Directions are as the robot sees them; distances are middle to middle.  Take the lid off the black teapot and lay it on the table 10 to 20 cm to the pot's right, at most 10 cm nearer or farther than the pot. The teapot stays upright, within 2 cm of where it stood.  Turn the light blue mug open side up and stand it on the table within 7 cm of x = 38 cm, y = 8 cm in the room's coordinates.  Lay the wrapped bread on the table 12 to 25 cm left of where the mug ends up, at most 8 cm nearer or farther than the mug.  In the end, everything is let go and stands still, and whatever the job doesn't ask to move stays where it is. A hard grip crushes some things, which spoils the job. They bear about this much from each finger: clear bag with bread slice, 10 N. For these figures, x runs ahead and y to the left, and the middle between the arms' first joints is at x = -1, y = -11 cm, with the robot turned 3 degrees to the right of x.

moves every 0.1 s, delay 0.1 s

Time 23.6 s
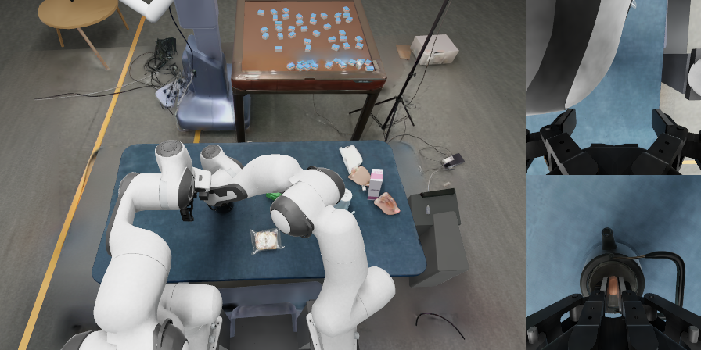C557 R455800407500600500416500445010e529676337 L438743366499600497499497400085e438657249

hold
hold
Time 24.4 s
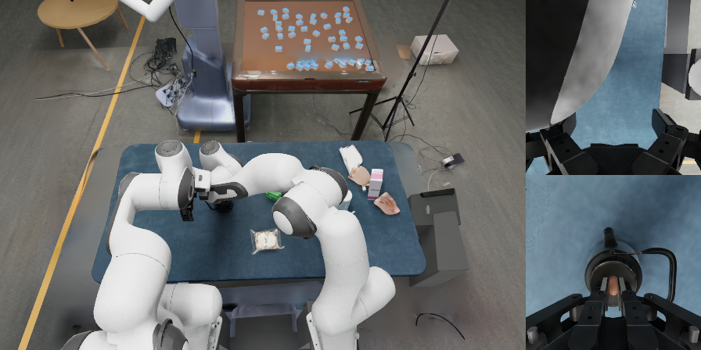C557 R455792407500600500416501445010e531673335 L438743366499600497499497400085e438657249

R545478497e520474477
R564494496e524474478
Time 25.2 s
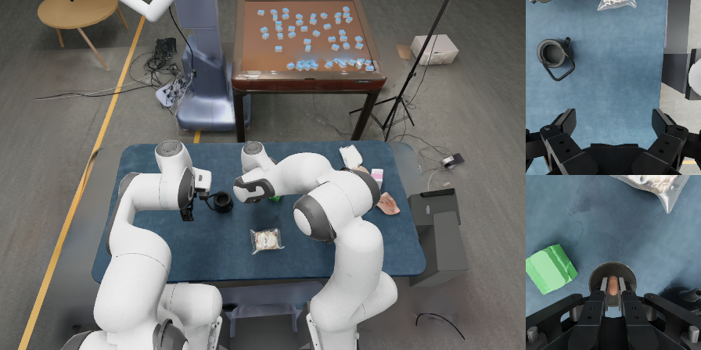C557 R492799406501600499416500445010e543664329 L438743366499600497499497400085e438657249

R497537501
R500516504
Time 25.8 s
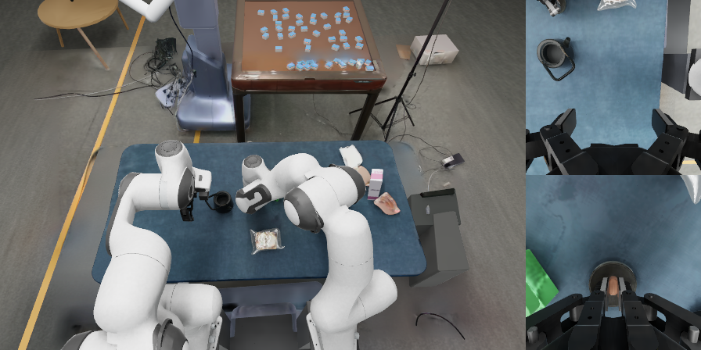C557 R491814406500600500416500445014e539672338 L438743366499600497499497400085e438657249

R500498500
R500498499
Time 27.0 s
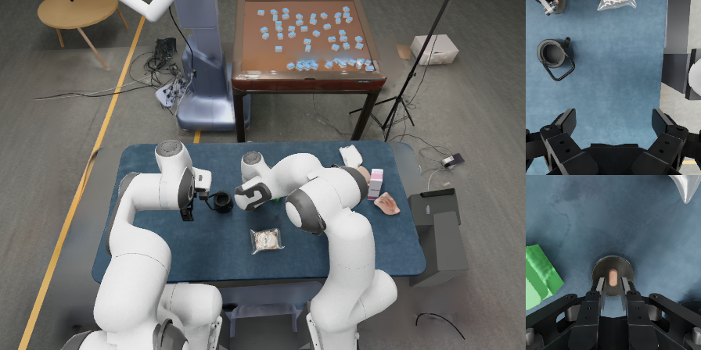C557 R491807407500600500417500444018e540668334 L438743366499600497499497400085e438657249

R516443503500486500540
R526447505500484500540
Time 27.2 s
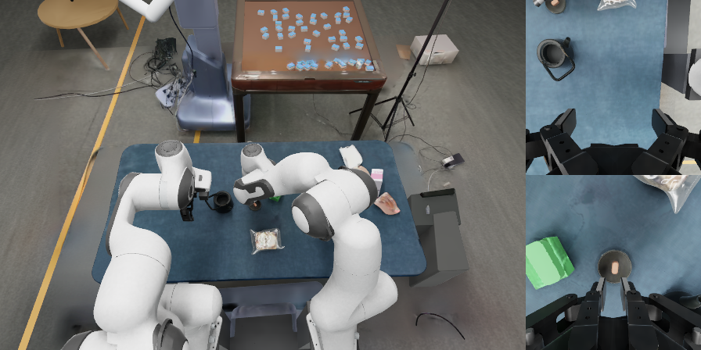C557 R491799407500600500421500439018e543664330 L438743366499600497499497400085e438657249

R544465507499485500540
R554478508499486500540
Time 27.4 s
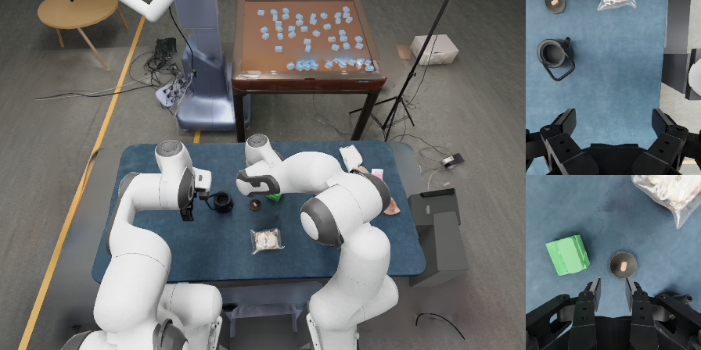C557 R496787409500600500429501430029e547659324 L438743366499600497499497400085e438657249

R561490508500487500540
R561492509501487501539
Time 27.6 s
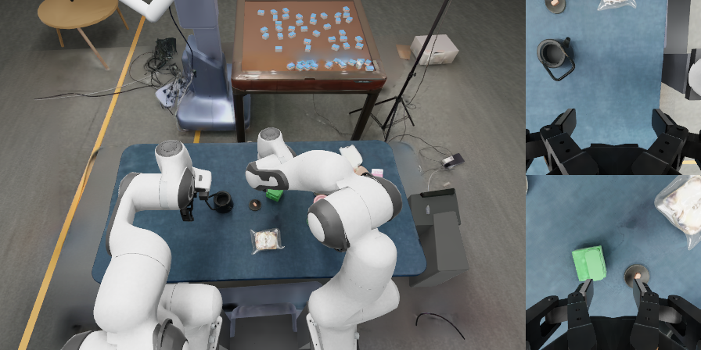C557 R510781411501600499439500421050e552657319 L438743366499600497499497400085e438657249

R560492508500487501531
R560492509500487500523
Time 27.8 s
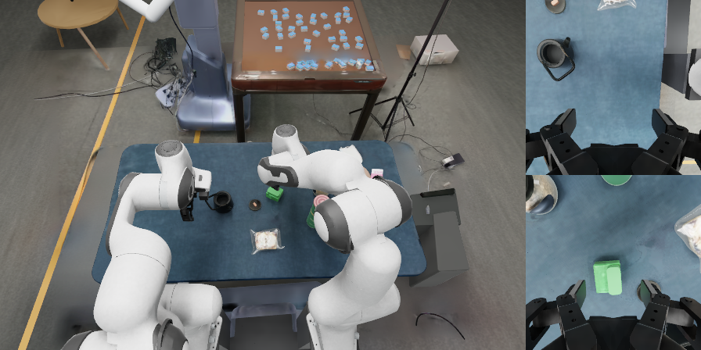C557 R523779413500600500447500415066e555655317 L438743366499600497499497400085e438657249

R560492509500487500515
R559492509500487500506
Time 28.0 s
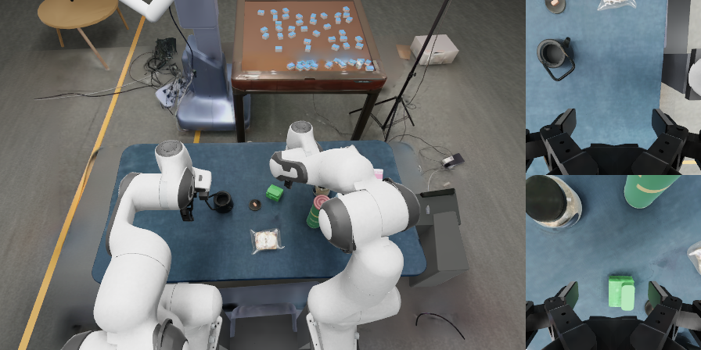C557 R533778415500600500453500412079e557655316 L438743366499600497499497400085e438657249

R560492508500487500500
R561492509500487500500
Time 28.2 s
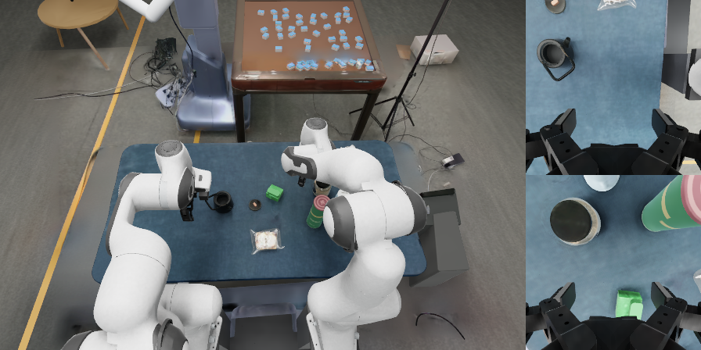C557 R548776418500600500464500407085e561654315 L438743366499600497499497400085e438657249

R560493507500486500500
R560495505500486501500
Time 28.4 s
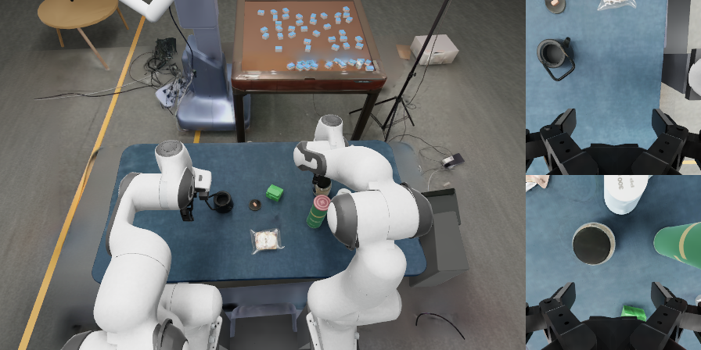C557 R558774419501600500471500404085e563654315 L438743366499600497499497400085e438657249

R556507492500486501500
R553517480500486500500
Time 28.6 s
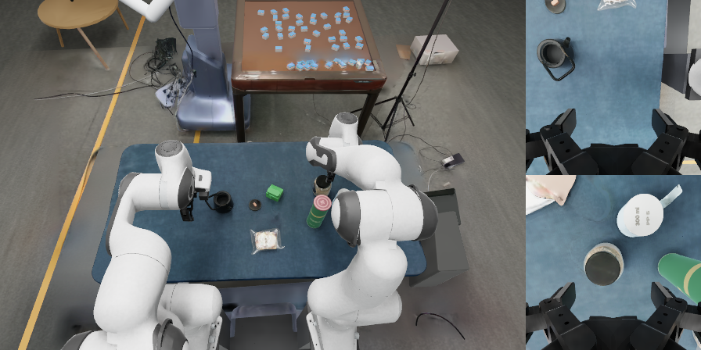C557 R570773420500600500482500402085e565654315 L438743366499600497499497400085e438657249

R537527468500488499500
R525528464501491500500
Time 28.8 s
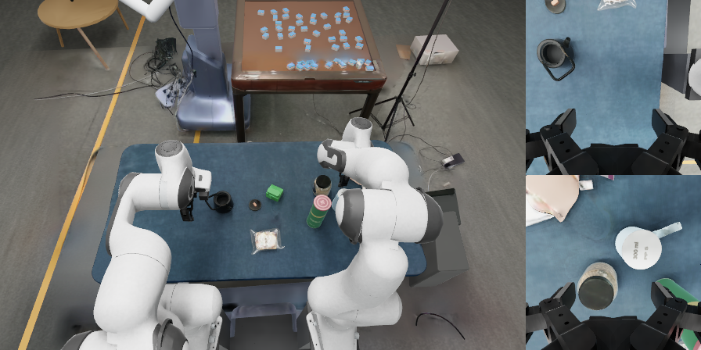C557 R584778415500600499494499400085e568654315 L438743366499600497499497400085e438657249

R513521471501494500500
R510514481501496500500
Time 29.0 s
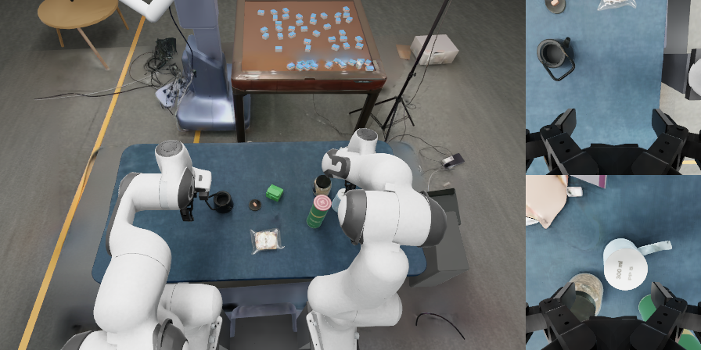C557 R588783408500600499500499400085e569654314 L438743366499600497499497400085e438657249

R504505494
R501502499
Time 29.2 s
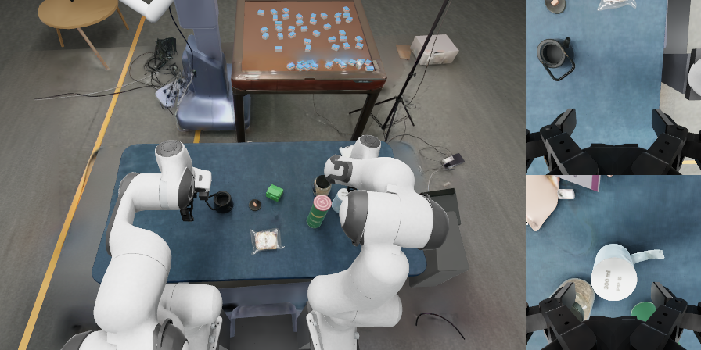C557 R590785405500600500502500400085e569653313 L438743366499600497499497400085e438657249

hold
hold
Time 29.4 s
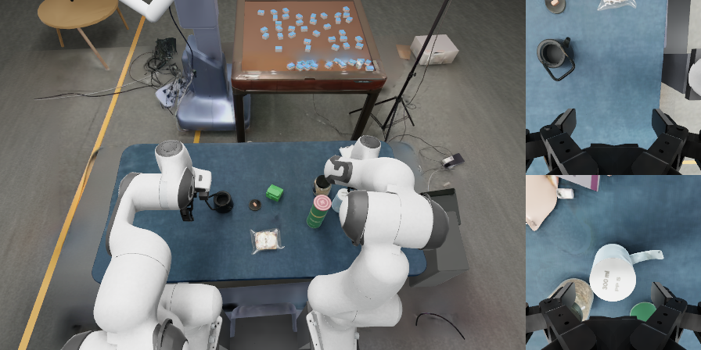C557 R590786405500600500503500400085e569653313 L438743366499600497499497400085e438657249

hold
R500509501
R499519501
R499526501
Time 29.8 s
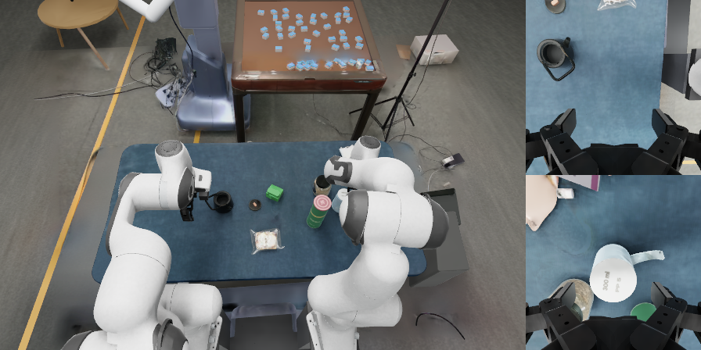C557 R590787405500600500503500400085e569654314 L438743366499600497499497400085e438657249

R499525501
R500520501
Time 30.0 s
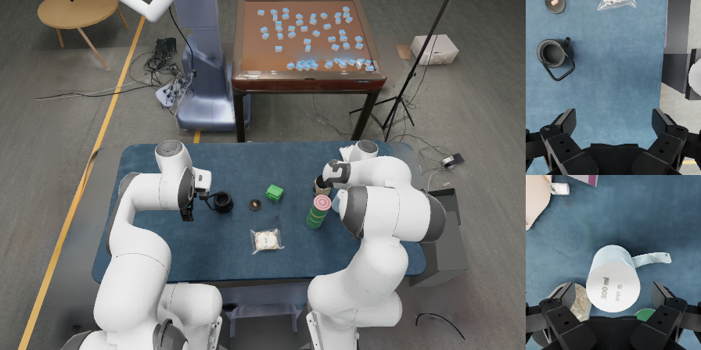C557 R590792405500600499503499400085e570655317 L438743366499600497499497400085e438657249

R500518500
R499511500500500500460
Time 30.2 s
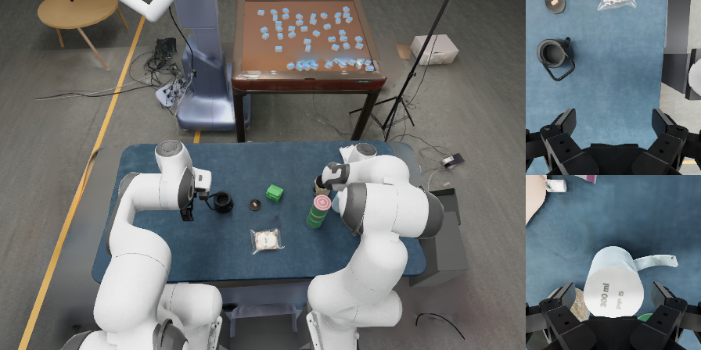C557 R590797405500600500503500400085e571657321 L438743366499600497499497400085e438657249

R499503500501500500460
R500498501501500500460
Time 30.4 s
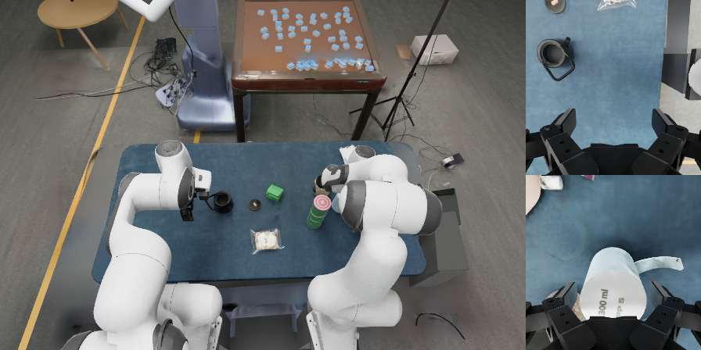C557 R590799405500600500503500400077e571657322 L438743366499600497499497400085e438657249

R500499500500500500460
R500501499500500500460
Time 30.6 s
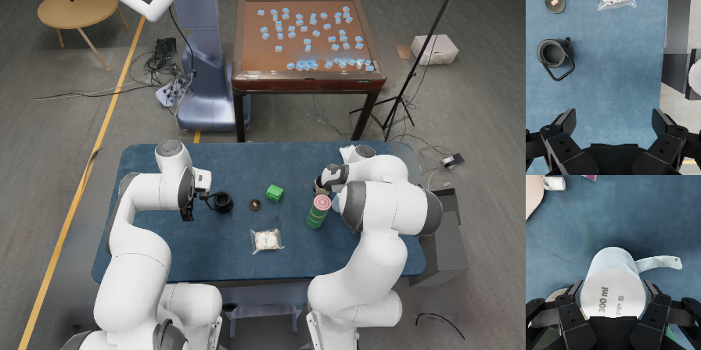C557 R590799405500600500503500400064e571657322 L438743366499600497499497400085e438657249

R500501499500500500460
R500501499500500500460
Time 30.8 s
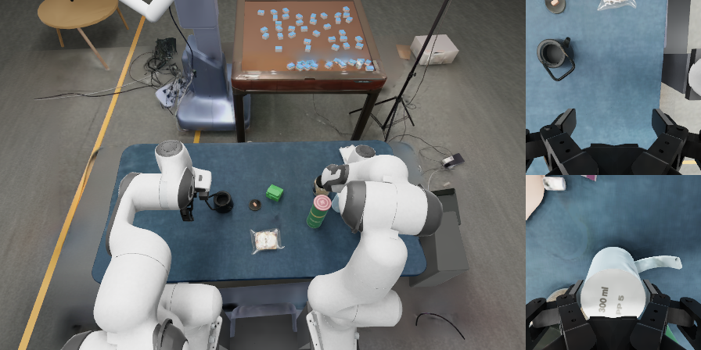C557 R590799405500600500503500400062e571657322 L438743366499600497499497400085e438657249

R500501499500500500460
hold
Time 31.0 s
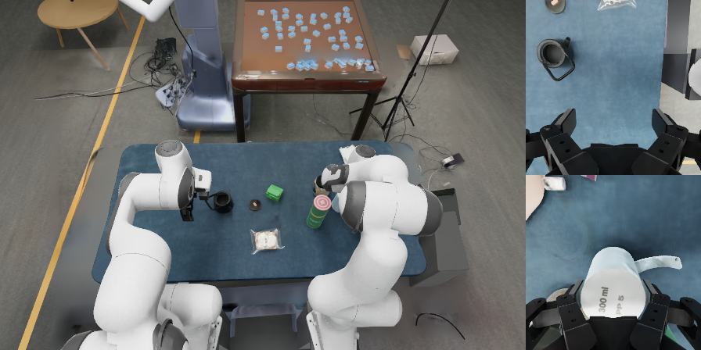C557 R590799405500600500503500400062e571657322 L438743366499600497499497400085e438657249

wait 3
R500490499 L501499501499499498500
R500478499 L502499503498498495500
R500457500 L505498506497497490500
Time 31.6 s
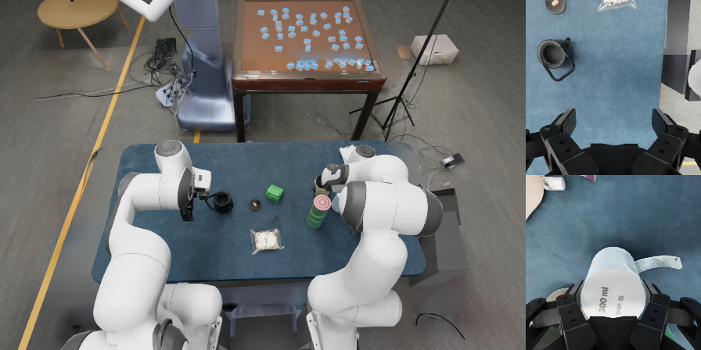C557 R589797405500600500503500400062e570656320 L439743366501600497500497400085e438657250

R500445500 L506497509496496487500
R500437501499500505490 L509496510495494484500
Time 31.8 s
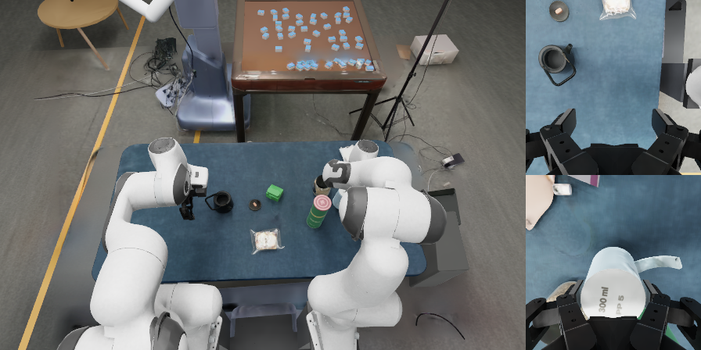C557 R589788405500600501503501400062e569654314 L439743367509599495503495400085e437655252

R500434503499500510490 L509495511494494482500
R500431506499500518490 L510495512494494480500
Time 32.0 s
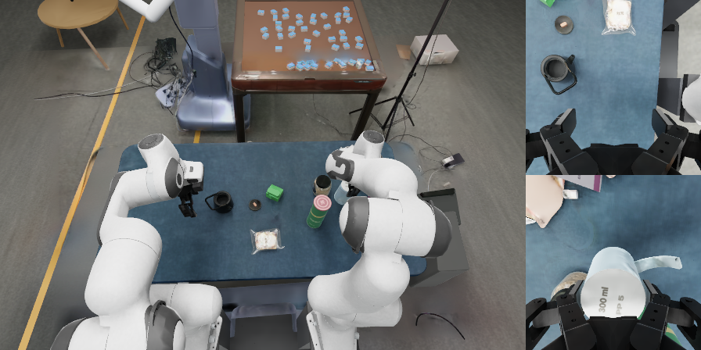C557 R589779405498600500503500400062e568652308 L441742368518598493506492401085e436654255

R499431506499500521490 L509495512494493480500
R484438503499500526490 L510495512494493481500
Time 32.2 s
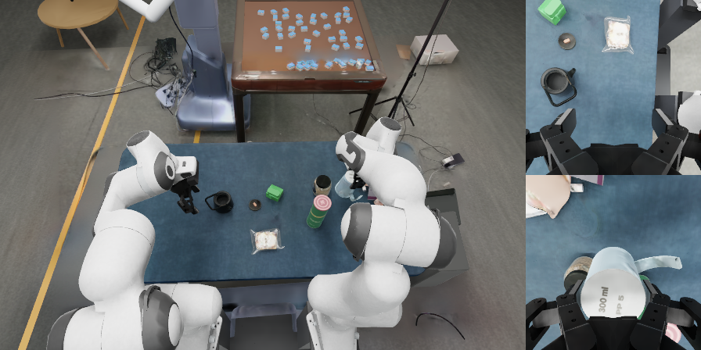C557 R589761406482598499502500400062e568650302 L443741371536593490510485402085e434652262

R472443502499499527490 L510495512494494481500
R451460495499499527490 L510495513494494481500
